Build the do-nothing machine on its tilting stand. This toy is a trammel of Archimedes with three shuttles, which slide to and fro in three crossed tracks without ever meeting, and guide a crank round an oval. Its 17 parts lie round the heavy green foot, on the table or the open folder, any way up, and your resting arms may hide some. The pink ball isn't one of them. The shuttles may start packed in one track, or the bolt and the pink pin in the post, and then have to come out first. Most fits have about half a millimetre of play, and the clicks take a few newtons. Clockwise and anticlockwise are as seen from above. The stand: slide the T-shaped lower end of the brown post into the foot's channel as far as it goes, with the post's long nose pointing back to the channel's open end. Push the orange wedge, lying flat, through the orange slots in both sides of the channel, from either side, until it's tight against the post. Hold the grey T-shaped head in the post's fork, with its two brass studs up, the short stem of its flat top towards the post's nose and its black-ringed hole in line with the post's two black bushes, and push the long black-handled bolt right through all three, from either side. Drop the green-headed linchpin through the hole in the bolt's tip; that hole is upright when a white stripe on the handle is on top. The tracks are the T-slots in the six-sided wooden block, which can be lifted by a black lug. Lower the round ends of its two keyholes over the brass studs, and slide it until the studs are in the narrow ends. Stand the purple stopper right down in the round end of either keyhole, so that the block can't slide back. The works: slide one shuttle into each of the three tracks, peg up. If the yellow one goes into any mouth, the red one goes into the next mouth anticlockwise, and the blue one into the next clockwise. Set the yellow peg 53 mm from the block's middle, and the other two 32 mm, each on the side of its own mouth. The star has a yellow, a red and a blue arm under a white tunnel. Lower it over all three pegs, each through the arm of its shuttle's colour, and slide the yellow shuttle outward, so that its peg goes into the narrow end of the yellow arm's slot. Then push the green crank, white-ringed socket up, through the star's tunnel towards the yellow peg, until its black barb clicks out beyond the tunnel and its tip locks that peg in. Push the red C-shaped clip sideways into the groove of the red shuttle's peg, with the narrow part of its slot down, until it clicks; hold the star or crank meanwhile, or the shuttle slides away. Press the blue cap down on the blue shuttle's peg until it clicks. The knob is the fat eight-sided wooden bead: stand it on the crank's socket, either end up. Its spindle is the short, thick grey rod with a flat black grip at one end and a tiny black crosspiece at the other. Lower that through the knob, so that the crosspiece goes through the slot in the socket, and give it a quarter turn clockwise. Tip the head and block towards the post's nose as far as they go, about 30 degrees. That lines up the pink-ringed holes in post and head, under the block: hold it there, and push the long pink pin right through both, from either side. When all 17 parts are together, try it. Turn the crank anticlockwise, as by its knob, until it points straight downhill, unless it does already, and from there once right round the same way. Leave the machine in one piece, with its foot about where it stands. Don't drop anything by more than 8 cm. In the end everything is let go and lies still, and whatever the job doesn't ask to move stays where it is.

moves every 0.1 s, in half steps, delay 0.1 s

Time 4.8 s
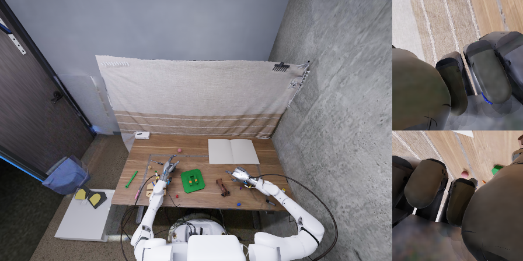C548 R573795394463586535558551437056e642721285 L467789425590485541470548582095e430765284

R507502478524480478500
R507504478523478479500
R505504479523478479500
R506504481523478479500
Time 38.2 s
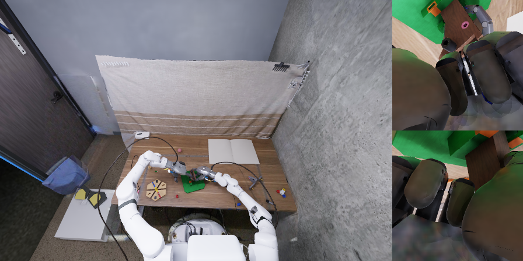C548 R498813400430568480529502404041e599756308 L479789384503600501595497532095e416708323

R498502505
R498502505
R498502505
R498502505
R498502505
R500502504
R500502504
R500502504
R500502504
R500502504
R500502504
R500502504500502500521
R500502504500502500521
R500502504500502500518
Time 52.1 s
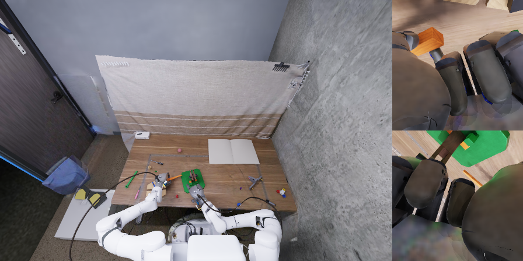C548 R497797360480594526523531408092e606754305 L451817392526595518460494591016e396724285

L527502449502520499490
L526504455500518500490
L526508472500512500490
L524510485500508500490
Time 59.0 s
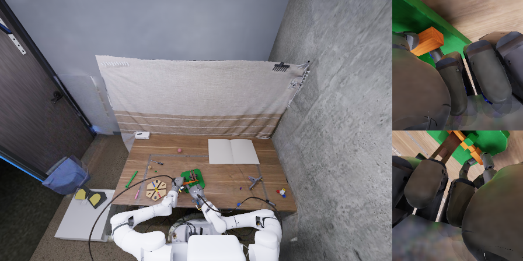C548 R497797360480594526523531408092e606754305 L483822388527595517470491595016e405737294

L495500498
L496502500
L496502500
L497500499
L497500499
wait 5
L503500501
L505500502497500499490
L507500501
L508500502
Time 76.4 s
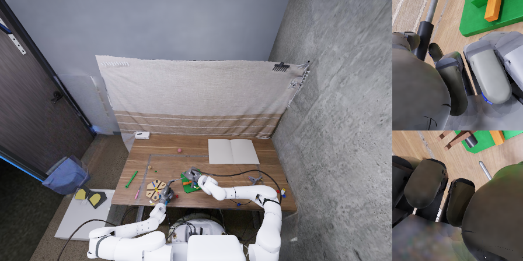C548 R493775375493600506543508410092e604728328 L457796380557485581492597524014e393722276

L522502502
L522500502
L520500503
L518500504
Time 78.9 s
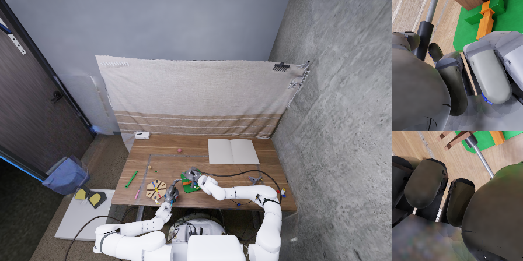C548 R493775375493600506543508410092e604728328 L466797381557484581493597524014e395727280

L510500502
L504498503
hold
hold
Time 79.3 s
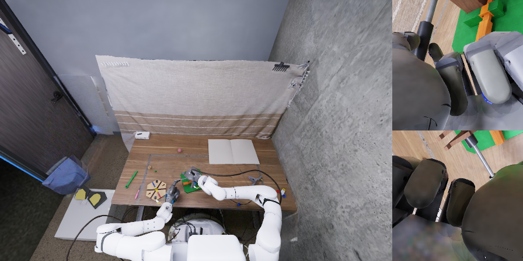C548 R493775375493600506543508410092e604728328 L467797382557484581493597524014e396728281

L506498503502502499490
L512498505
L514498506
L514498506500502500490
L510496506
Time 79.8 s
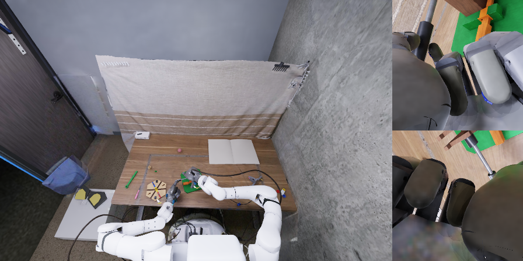C548 R493775375493600506543508410092e604728328 L469797382558483580494597524014e397729282

L510496506
L507496505
L504496503
hold
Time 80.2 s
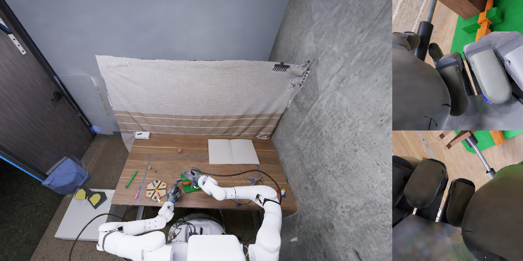C548 R493775375493600506543508410092e604728328 L471797383558484580494597524014e397730282

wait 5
L501498502500500500517
L501498502500500500517
L501498502500500500512
hold
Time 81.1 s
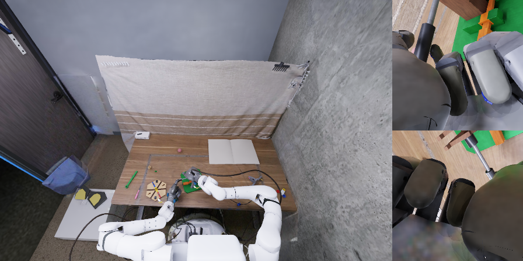C548 R493775375493600506543508410092e604728328 L471796383558483580494597525025e397730282

hold
hold
hold
hold
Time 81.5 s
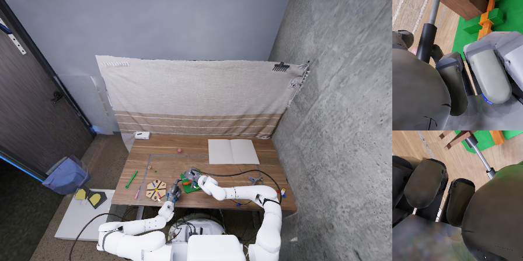C548 R493775375493600506543508410092e605728327 L471796383558484580494597525025e397729282

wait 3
R530508500500508504465 L483502489
R557514501501516511465 L467504481
R554518499500514509486 L466506482
R557522497500512509500 L471506484499500503540
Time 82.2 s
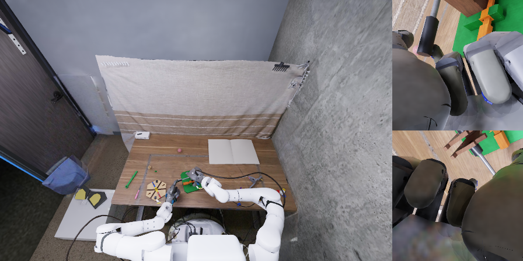C548 R500777375489599508536511407056e611730323 L466797381558483580494597524025e395727280

R565518499499516512500 L475502484501502502540
R575524501499518512500 L473502483502500504540
R574524499499518512500 L483498484503502510530
R577526495499520512500 L492492486506504515518
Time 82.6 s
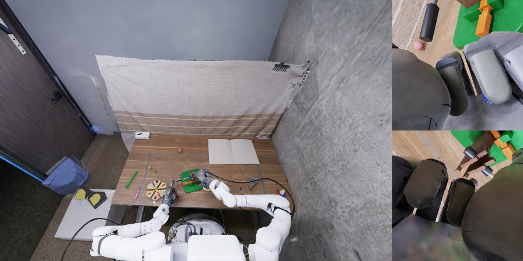C548 R512779376480597511525516404056e621732313 L463796378560484579491596526087e394725277

R578524497499520512500 L495492487507504517506
R577526495499518512500 L500492487507506521500
R579524499502518512500 L502490487508506523500
R578524497501518511500 L504490486508506523500
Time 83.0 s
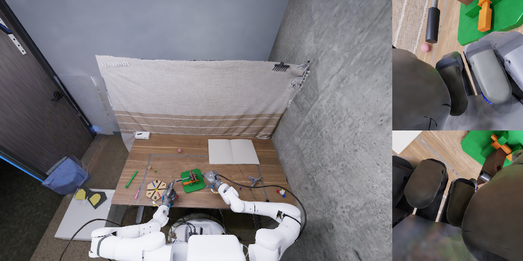C548 R526782376472595515511519402056e631731302 L464793377565488575479592533091e394724276

R580526496500520509500 L504492486508506523500
R579524499501520511500 L504494486509506525500
R576524498501518511500 L503494489510506522500
R579522499501518511500 L505498488508506523500
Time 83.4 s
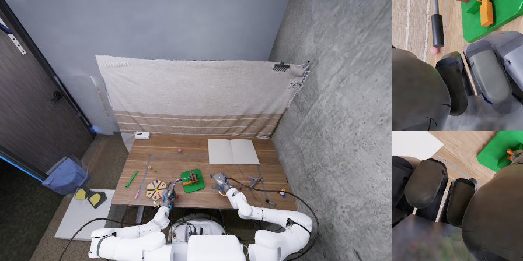C548 R540786376466592520497520402056e638727291 L465790375570494571466585541092e393724275

R580520498501518511500 L507496487509508525500
R577520500501518511500 L508496489510508522500
R577520500501518511500 L503496489508506523500
R578520502503518510500 L502498487509506525500
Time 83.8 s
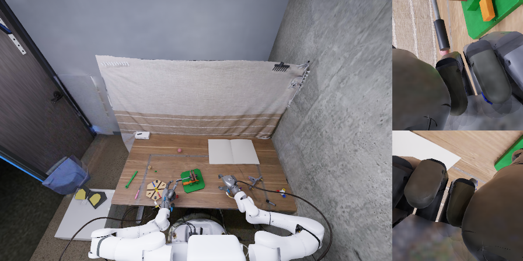C548 R554789376460588525482520404056e643720282 L467788373574501567455575548092e393724275

R578518502503518510500 L503494489510506524500
R575522496501516511500 L503498489509506525500
R581526491501518515500e502496415 L503498489509506525500
R595532488500522518500e501490413 L503496489508506523500
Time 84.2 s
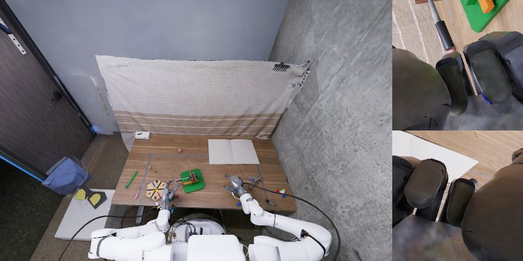C548 R564791378459586531473521406056e644718275 L469787371576509564445562556092e393725274

R609532487500528521500e501484416 L503496489508506523500
R620532488501530522500e500494407 L504494491510506524500
R626532490501532522500e497512397 L506492490510506524500
R635534489501534522500e492532387 L505494488511504526500
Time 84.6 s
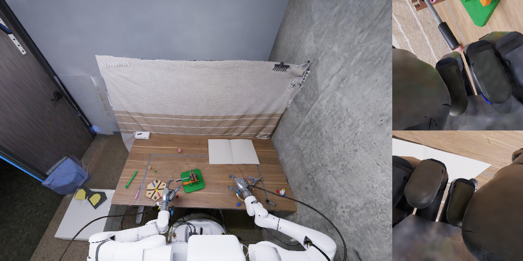C548 R574794378454581536463520409056e644719264 L470786369578518560440550562092e393726269

R640538487501536522500e488544384 L509492486511506526500e506530443
R625542483498532517500 L506494486512506527500e507522449
R592536485497524515500 L501496486512506527500
R577522495501520515500e483536446 L502498487511506526500
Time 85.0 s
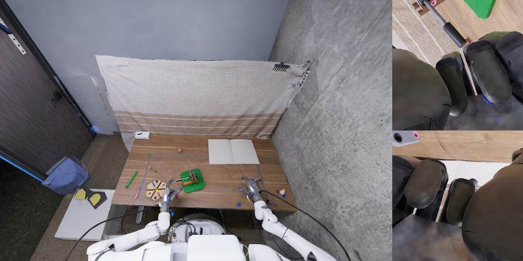C548 R595799377452575545445514418056e642725249 L472784367577527559436533569092e394730261

R577520500502520512500e482536453 L504498491510506522500
R579522499500520513500 L504498491510506522500
R578516502503520514500 L506498490510506524500
R575516501503520514500 L507498492510506522500
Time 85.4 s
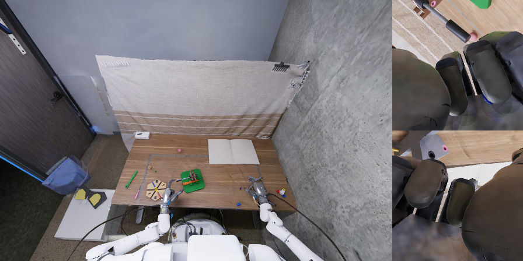C548 R610802378451570553434510426056e639730242 L474783365574535557435517574092e394730258

R574520499502520512500 L507498492508506523500
R576516503502520512500 L509496491509506525500e503506480
R574514503502518512500 L508496489510506524500e505508475
R574514503502518512500 L509498486511508526500
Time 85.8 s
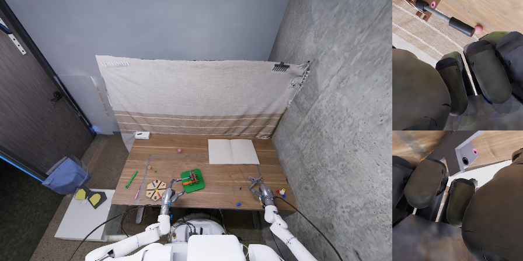C548 R624806377452565559424504435056e637734239 L475782364570543557437500577092e395731256

R571514501502518512500 L510502488511508528500
R555512500503514510500 L509502491509508520500
R528506501503508505500 L510502488510508522500e506508477
R507502501 L510504485512510532500e506510472
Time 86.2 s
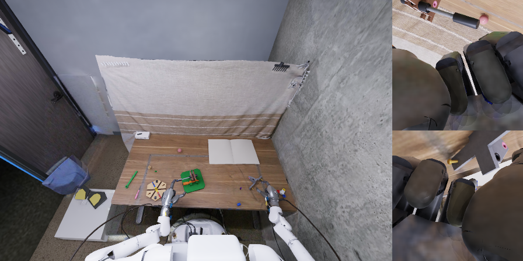C548 R634808378454561564419500442056e636737238 L478782362565550557443483580092e395731254

L506506486512508535500
L510504485512510535500
L514504484514512535500e503504485
L514508484514512535500e505510479
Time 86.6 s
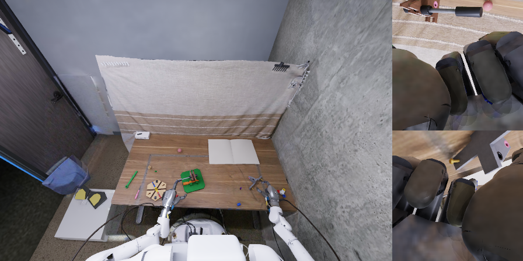C548 R634808378454561565419500442056e635737238 L480781359555560558457461581092e395732252

L506512486512508535500
L507512487512508535500
L508508489507506521500e505510484
L508510489507506517500e508512477
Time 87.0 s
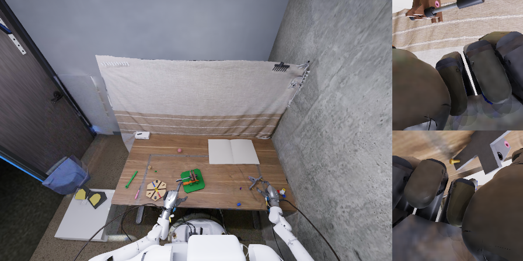C548 R634808378454561565418500442056e635737238 L482783357545565561471446579092e396733249

L504512491509506520500
L504514491507506521500
L506514490507506521500
L508514489508506523500e505508488
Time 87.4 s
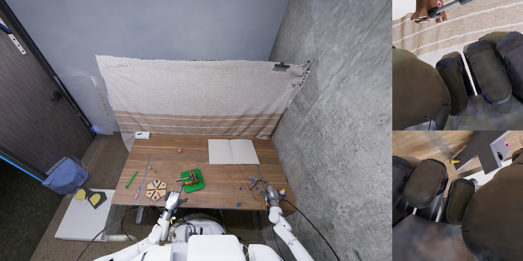C548 R634808378454561565418500442056e635737238 L483784355538567564482438576092e397734247

L505514493504504516500e506510486
L498512496
L497506499
hold
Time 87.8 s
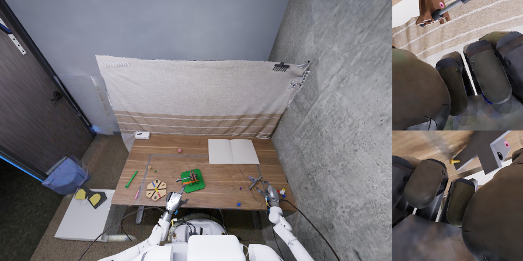C548 R634808378454561565418500442056e635737238 L484785354535568564488435575092e397735246

hold
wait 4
R502504521500500500489
R507506544500500500489
R508506557
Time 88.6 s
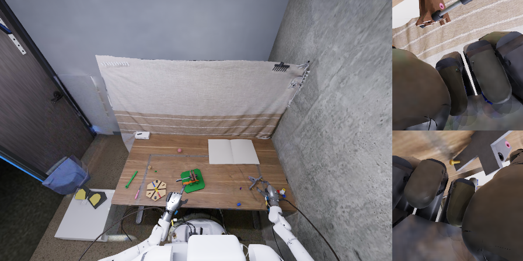C548 R634810381454561565418499443047e635739241 L484786354535568564488435575092e397735246

R505502556
R501500540
R498502530
R495508525
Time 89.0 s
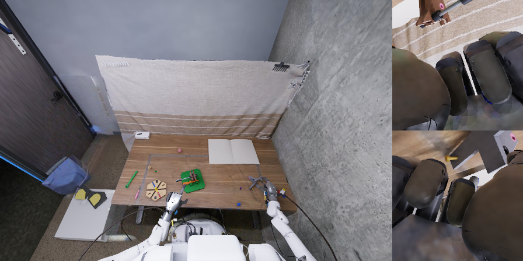C548 R635811389454560565418500442047e635742248 L484786354535568564488435575092e397735246

R493510522
R496506514
R497506511
R496510509
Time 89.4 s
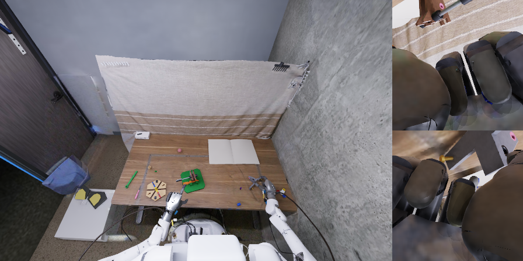C548 R634812392454561565418500442046e634744251 L484786354535568564488435575092e397735246

R492510511
R495506507
R497504506
R498506505
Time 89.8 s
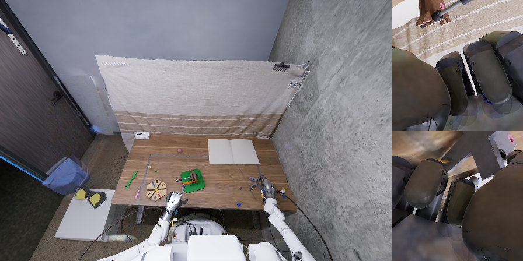C548 R632813393454560565418500442046e633745252 L484786354535568564488435575092e397735246

R499506503
hold
hold
hold
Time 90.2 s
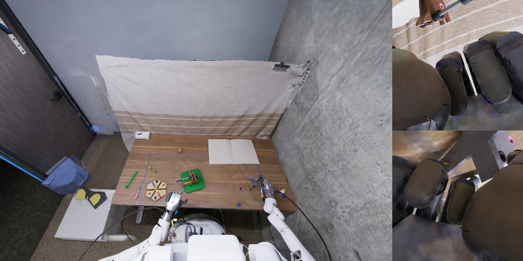C548 R632814394454561565418500442046e633746253 L484786354535568564488435575092e397735246

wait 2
R500500500500500500460
R498500501500500500460
R500500500500500500476
R500500500500500500476
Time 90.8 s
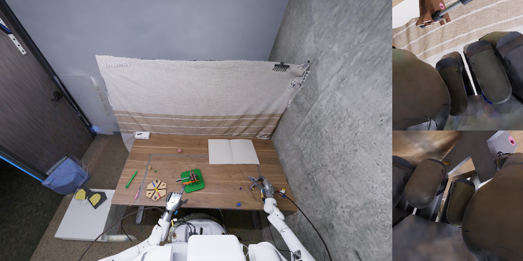C548 R632814394454561565418500442027e633745252 L484786354535568564488435575092e397735246

R500500500500500500476
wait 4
R500476500
R500452500
R497436504501496497490
R495434503502496495490
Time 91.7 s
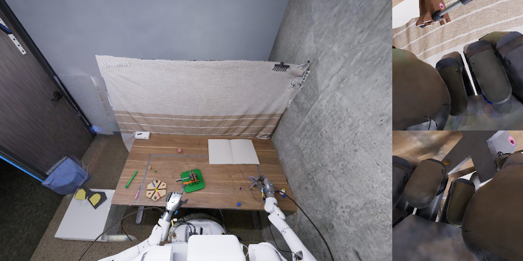C548 R632808394454561564419499442027e635743251 L484786354535568564488435575092e397735246

R478450501506488490490
R461464498509482486490
R446476497510476481490
R438478499511472478490
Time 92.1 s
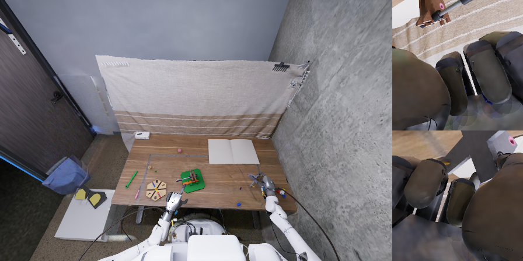C548 R625800394453562563426510434027e637738250 L484786354535568564488435575092e397735246

R433482497512470476490
R435484496512470476490
R433484497513470477490
R434482499513470477490
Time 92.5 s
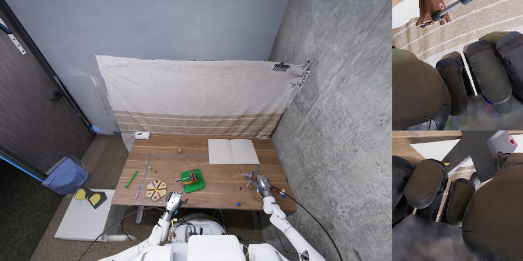C548 R612796393451565558444528422027e639735252 L484786354535568564488435575092e397735246

R435482501513470477490
R435478501513470477490
R435478501513470477490e500500513
R434476503513470477490e498506513
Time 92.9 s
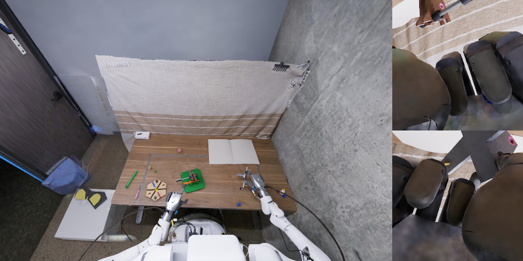C548 R598794392450569553468542415027e640732256 L484786354535568564488435575092e397735246

R437476504514472479490
R437474504514472479490
R434472503513470477490
R432472504515470476490e497508520
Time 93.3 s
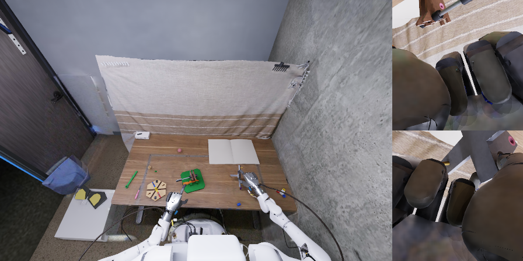C548 R586791392451572548493552415027e640733260 L484786354535568564488435575092e397735246

R433472506515470476490e494516519
R435470505515472481490
R436468507515472481490
R435470505514470479490
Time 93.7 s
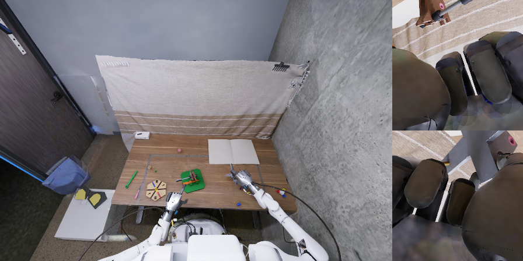C548 R572787391453576545520559421027e640734264 L484786354535568564488435575092e397735246

R433470506515470476490e493512533
R434468508516470478490e491516534
R432464509515472481490
R432464509516472480490
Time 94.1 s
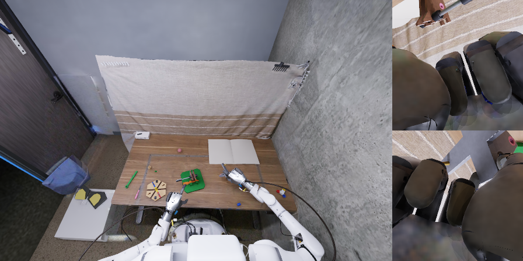C548 R559785391457580542545559433027e639735271 L484786354535568564488435575092e397735246

R431464507516470480490
R431464507514470479490
R432464509516470478490
R428460509516470480490
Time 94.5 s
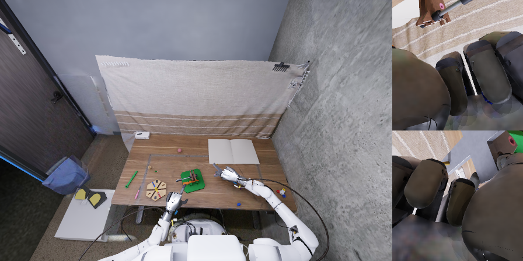C548 R547781390462583541567555450027e636736281 L484786354535568564488435575092e397735246

R427462507516470480490
R427460507516470480490
R427460507515470481490
R427460507515470481490
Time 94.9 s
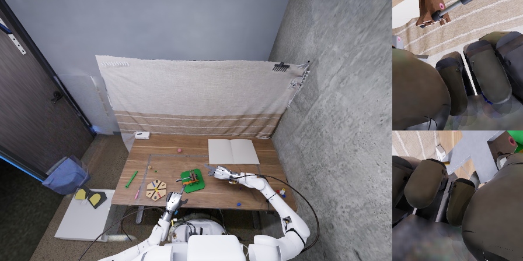C548 R534778390467585540584546471027e631737293 L484786354535568564488435575092e397735246

R428460509516470480490
R425460508516470480490
R424462506515470481490
R423462505514468479490
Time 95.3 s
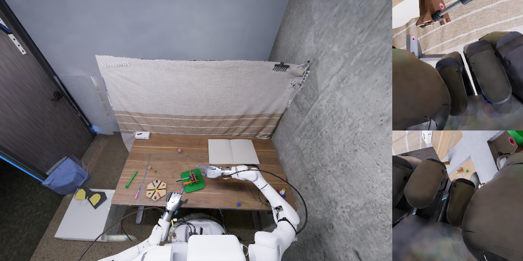C548 R521775390473587542594533493027e623735307 L484786354535568564488435575092e397735246

R423462505516468478490
R422460503515470481490
R448468500510480490490
R455474501509482491490
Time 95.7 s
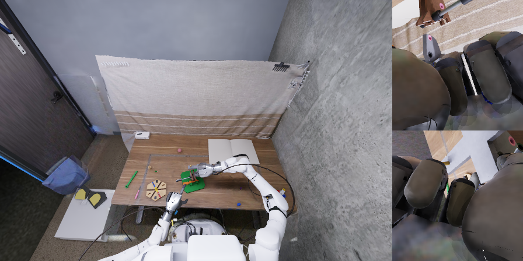C548 R508770390476586544597520513027e613731321 L484786354535568564488435575092e397735246

R461484503509484486490
R456482498508484489490
R463490499505486493490e479464529
R476502502503490494490e486470521
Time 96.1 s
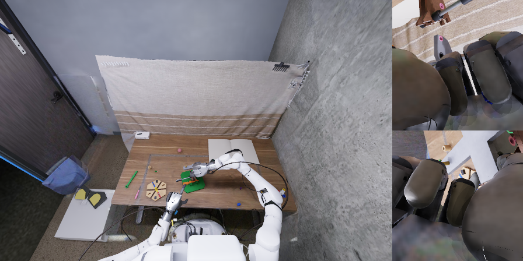C548 R502769390478586546596512524027e608726327 L484786354535568564488435575092e397735246

R488504504504494495490
R492504502
R496508500
R496512497
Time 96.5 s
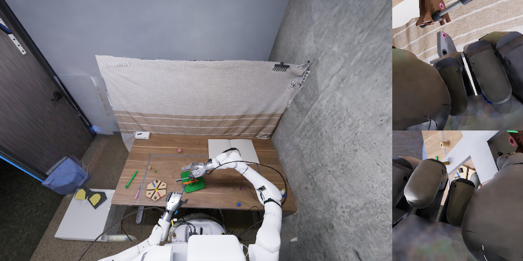C548 R501771390479586547596509526027e606724328 L484786354535568564488435575092e397735246

R498516496
R499516498
R500512500e504496500
R500506500e504492500
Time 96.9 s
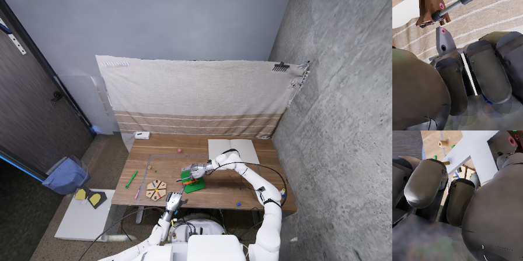C548 R500774390479586547596510527027e606725328 L484786354535568564488435575092e397735246

R504500503
R505498504
R502496504
R502498504
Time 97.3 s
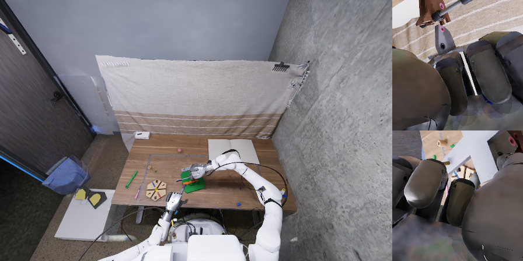C548 R500774390479586547596509526027e607724328 L484786354535568564488435575092e397735246

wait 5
R498502501
R499506503501498502490
R498510501
R500514500
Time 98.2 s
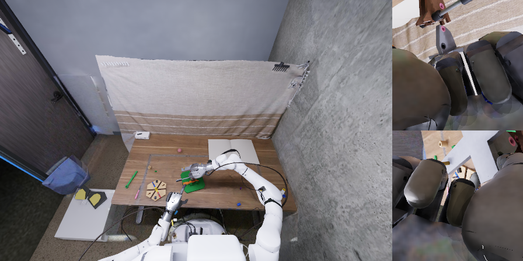C548 R500774391478585547596510527027e607724328 L484786354535568564488435575092e397735246

R500516500
R499516498
R498516496
R500516496
